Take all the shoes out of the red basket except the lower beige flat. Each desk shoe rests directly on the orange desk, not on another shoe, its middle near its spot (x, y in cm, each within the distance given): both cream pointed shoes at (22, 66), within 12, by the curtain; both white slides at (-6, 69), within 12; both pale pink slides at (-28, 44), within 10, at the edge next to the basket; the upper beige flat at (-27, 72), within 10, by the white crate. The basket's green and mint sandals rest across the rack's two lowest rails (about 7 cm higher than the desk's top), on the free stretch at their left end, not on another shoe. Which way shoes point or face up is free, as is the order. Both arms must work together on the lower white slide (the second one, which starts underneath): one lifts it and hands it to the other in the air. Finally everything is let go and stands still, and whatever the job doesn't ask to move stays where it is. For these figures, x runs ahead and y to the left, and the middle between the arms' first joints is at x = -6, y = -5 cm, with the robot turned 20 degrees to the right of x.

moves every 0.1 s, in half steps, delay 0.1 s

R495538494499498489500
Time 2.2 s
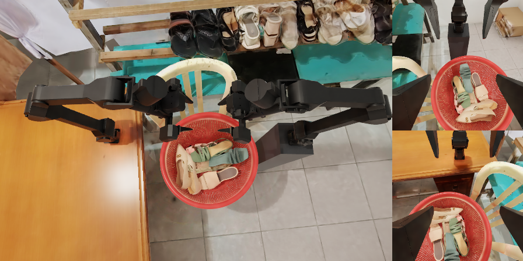C574 R518668310428569501502500600085 L493661308575566499500498400087

R494634477498496463500
R513738461499494432500
R553784453503492417500
R589754463508492421500
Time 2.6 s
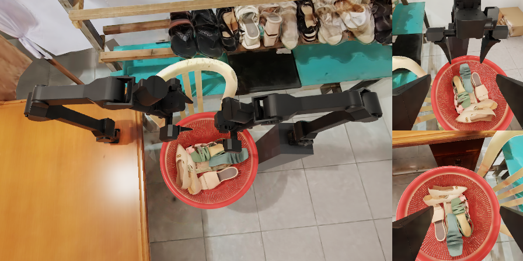C574 R524712303465594499497500600085 L493661308575566499500498400087

R580664478506494446500
R539566493502498477500
R508512498
hold
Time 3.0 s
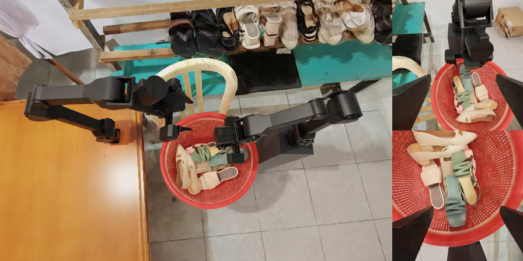C574 R532726301482598501495498600085 L493661308575566499500498400087

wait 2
R497510497
R492536493499500498500
R489574485501500493500
R492604482502502490500
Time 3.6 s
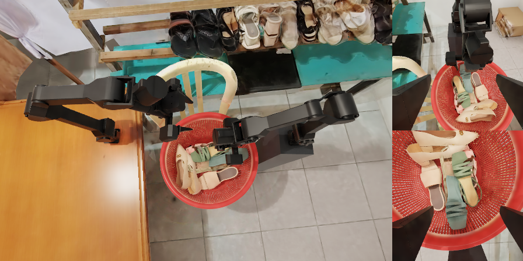C574 R530735299485599501495498600085 L493661308575566499500498400087

R501626479501502488500
R514634483500502487500
R526630484502500486500
R533616487503500488500
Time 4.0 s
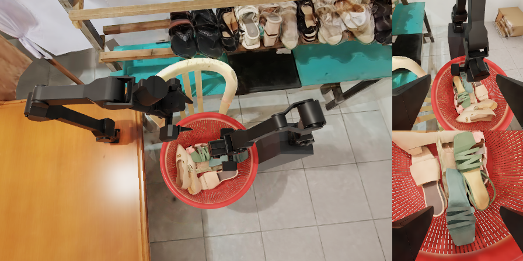C574 R532758296493600502496498600085 L493661308575566499500498400087

R533590491503500492500
R523554498
R511522499
R503504501
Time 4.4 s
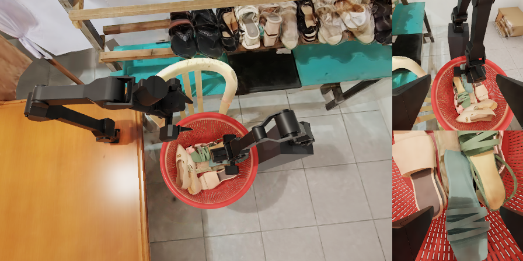C574 R537770295496600503496497600085 L493661308575566499500498400087

hold
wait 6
R502510499499500498500
R506522499498500496500
R506530499497500495500
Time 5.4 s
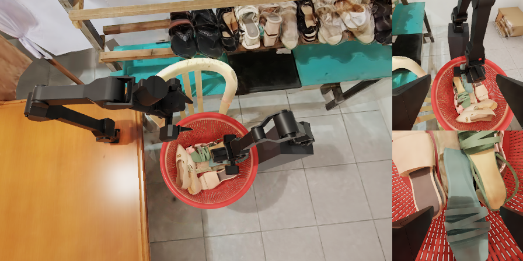C574 R538773295498600503496497600085 L493661308575566499500498400087

R506530499499502494500
R508530498
R506528499498500496500
R506528499497498495500
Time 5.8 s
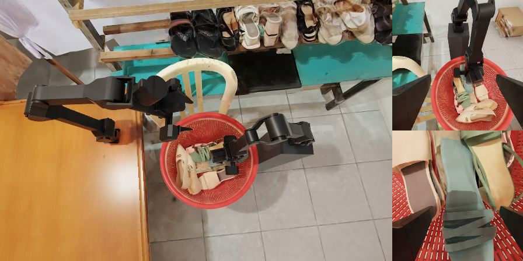C574 R540779295501600503497497600085 L493661308575566499500498400087

R504518500
R502520499
R500526500
R499530498
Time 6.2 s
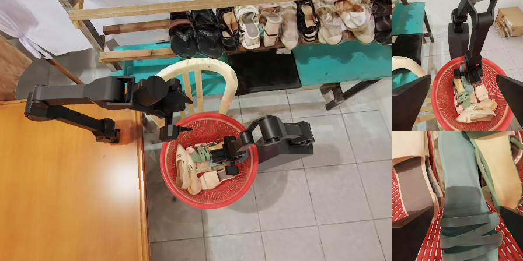C574 R540783295503600502496498600085 L493661308575566499500498400087

R501530497
R502524499
R500512500
R499504498
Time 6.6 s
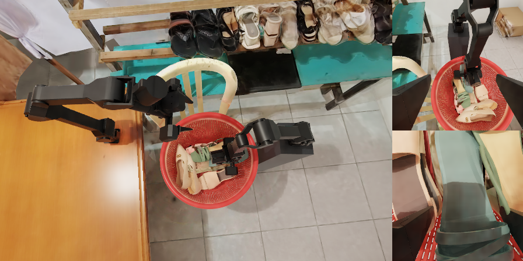C574 R540787295503600502496498600085 L493661308575566499500498400087

R500502500500500500460
R500502500500500500460
R502500499500500500460
R499500498500500500460
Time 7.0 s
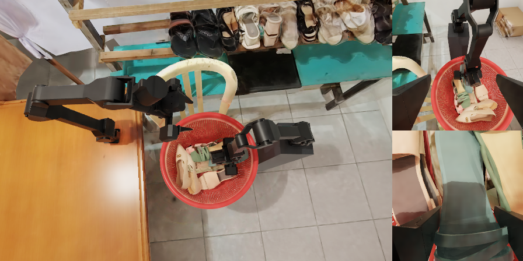C574 R540787295503600502496498600062 L493661308575566499500498400087

R502500499500500500460
R500500500500500500460
R500500500500500500460
R498492492
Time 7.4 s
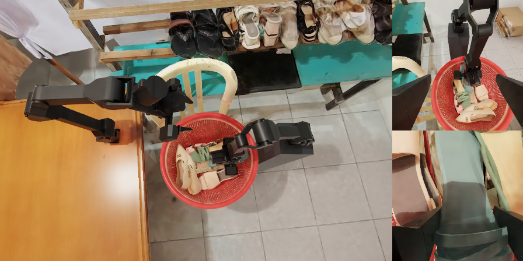C574 R540787295503600502496498600061 L493661308575566499500498400087

R502484481
R502480477
R501480478
R501486484
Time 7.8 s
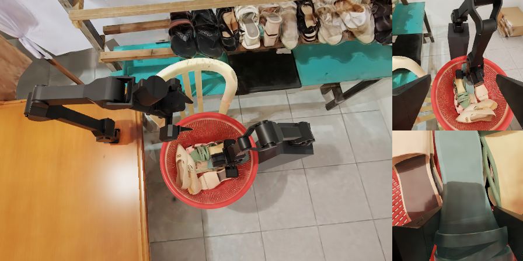C574 R540784291503600503496498600061 L493661308575566499500498400087

R501482493
R500476500
R501470502
R498470501
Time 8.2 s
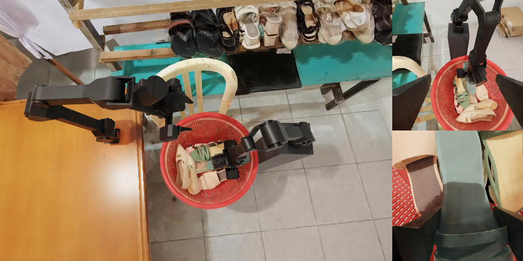C574 R540779290503600503496498600061 L493661308575566499500498400087

R500470500
R500470500
R503470501
R500470500
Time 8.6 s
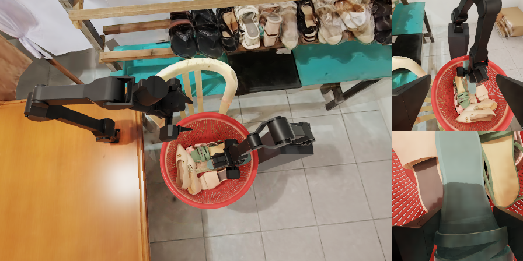C574 R540773290503600503496498600061 L493661308575566499500498400087

R498482501
R497494499
hold
hold
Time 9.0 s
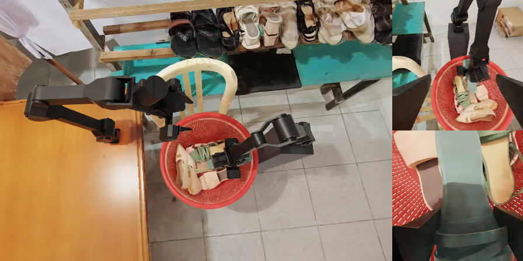C574 R540771290502600502496498600061 L493661308575566499500498400087

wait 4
R491488500501500502490
R465458501504500509490
R436416505510498517490
R416374510514496525490
R415340515516496530490
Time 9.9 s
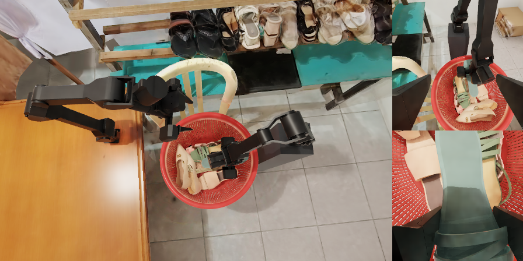C574 R527752291490599509495490599061 L493661308575566499500498400087

R429320522519498531490
R451312527519500531490
R474326530517500527490
R493360528512500521490
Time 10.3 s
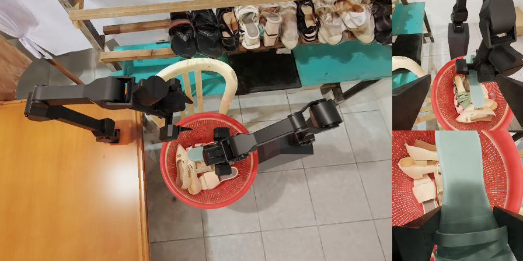C574 R519721295472594519497479598061 L493661308575566499500498400087

R500412520508500512490
R502464508503500505490
R501494502
hold
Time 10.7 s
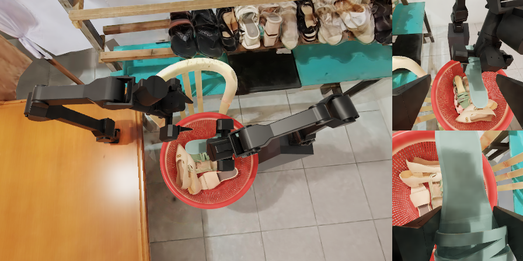C574 R519710298467592522498476597061 L493661308575566499500498400087

hold
hold
R495480518502506499490
R490438555505518497490
R493402585505526497490
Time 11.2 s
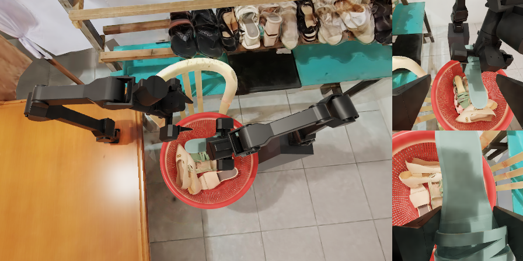C574 R518703304470592526504474596061 L493661308575566499500498400087

R501416574505522497490
R503458536504510498490
R501492506
hold
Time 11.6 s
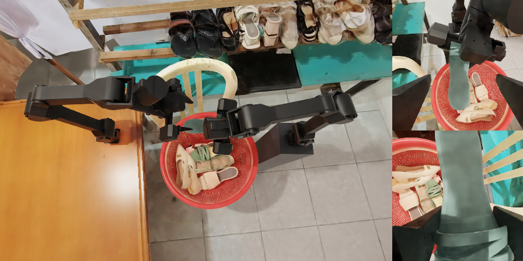C574 R518694311473592530511472595061 L493661308575566499500498400087

hold
hold
L500504500
L495510498500500496500
L488524499499500494500
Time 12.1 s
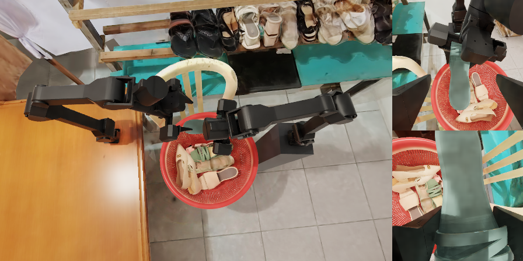C574 R518694311473592530511472595060 L493663308575566499500498400087

L483538501500498491500
L480548500499498489500
L477556502499498487500
L472560502498498486500
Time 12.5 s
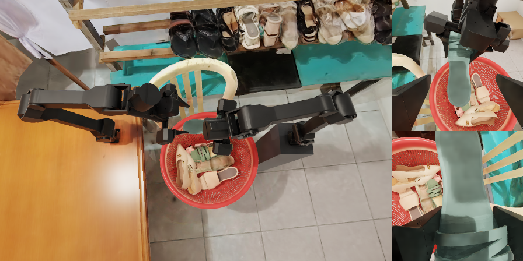C574 R518694311473592530511472595060 L488673307581559499500498400087

L471560500498498486500
L474558501500498487500
L477552502499498489500
L480540500498500492500
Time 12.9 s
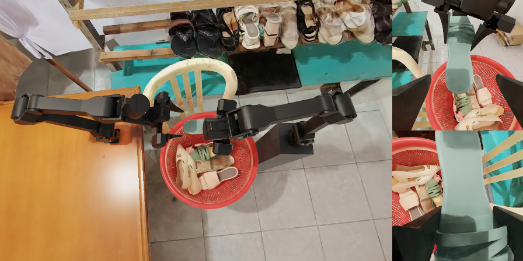C574 R518694311473592530511472595060 L483684307585552500501498400087

L489526501
L496510500
hold
hold
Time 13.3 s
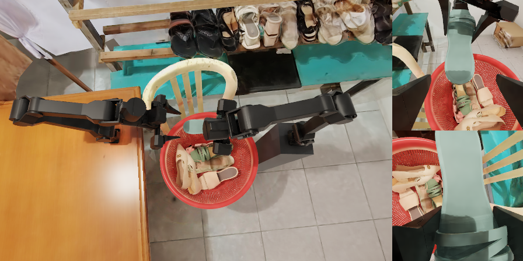C574 R518694311473592530511472595060 L482687307586551499501497400087

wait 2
L512504501502500499489
L523506502503500501489
L529508502503502503500
L529508500503502503500
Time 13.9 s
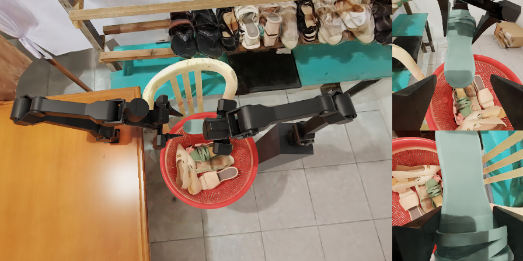C574 R518695311473592530511472595060 L486688308585552500501498400077

L521504501
L518506501503500503500
L521506501
L521506501503500503500
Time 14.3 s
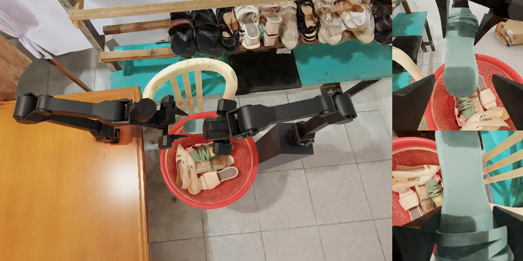C574 R518695311473592530511472595060 L490689308584554500500500400076

L518506501
L517506503
L516504501503500501500
L513504500
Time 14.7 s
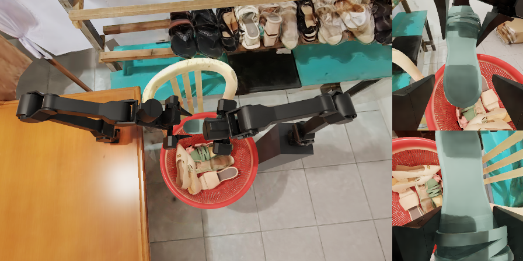C574 R518695311473592530511472595060 L493690308584554501500501400076

L513502499
L510504502
L509504500
L509506500
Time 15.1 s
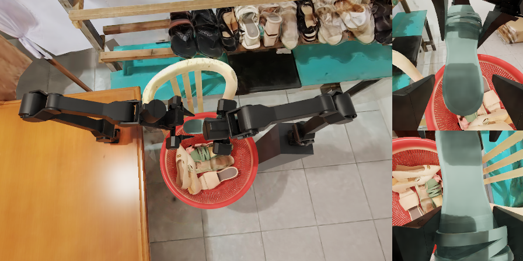C574 R518695311473592530511472595060 L495691308584555501500502400076

L509506500
L509506500
L509504500
L509504500
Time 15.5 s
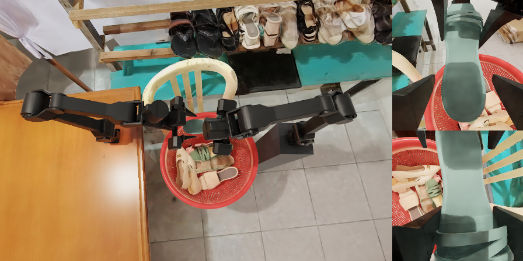C574 R518695311473592530511472595060 L496692308584555501500502400076

L509506500
L509504500
L507504501
L508504498
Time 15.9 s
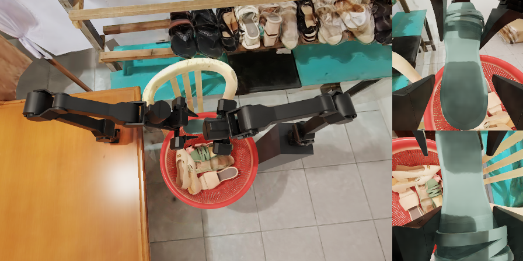C574 R518695311473592530511472595060 L498693308584555501500502400076

L507506501
L506504499
hold
hold
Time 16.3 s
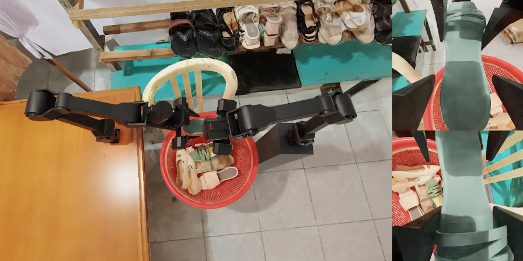C574 R518695311473592530511472595060 L499694308584555501500502400076

L500500500501500502460
L500500500500500500460
L500500500500502500460
L500502500500500500460
